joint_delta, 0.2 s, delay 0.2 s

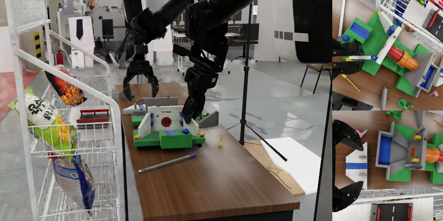R joints 91 -133 -55 -63 -38 -2 53, 504 -315 61, -1 34 -94, 100 1 -1, 84. L joints -96 30 -115 -104 102 47 18, 405 35 96, 16 -25 -96, -89 -45 -3, 9. Camera 698 1046 438, -20 -94 -29, -98 21 0

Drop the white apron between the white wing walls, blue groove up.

R500500500500500500500499 L510506507496538490545491
